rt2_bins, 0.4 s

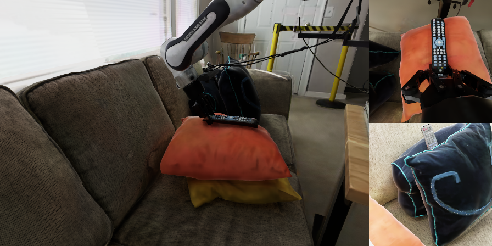R 575 46 211, -55 -11 -83, -21 98 1, 50. Camera 202 788 571, 51 -75 -41, -83 -56 0

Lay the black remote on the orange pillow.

0 128 128 129 128 128 128 229
